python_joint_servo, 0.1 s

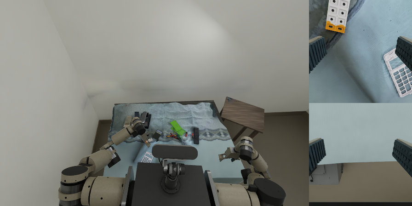R joints 157 -62 53 117 72 -133 -114, 290 -447 118, 0 -1 -100, 2 -100 1, 76. L joints -141 -102 142 -75 -34 99 -11, 427 146 38, -6 -21 -98, -75 -64 18, 76. Camera -123 67 1183, 66 2 -75, 5 -100 2
right.servo_j([2.734, -1.086, 0.926, 2.045, 1.255, -2.313, -1.984])
right.gripper.move(0.076)
left.servo_j([-2.454, -1.783, 2.481, -1.315, -0.594, 1.732, -0.186])
left.gripper.move(0.076)

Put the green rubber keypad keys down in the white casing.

left.servo_j([-2.480, -1.914, 2.577, -1.138, -0.563, 1.591, -0.018])
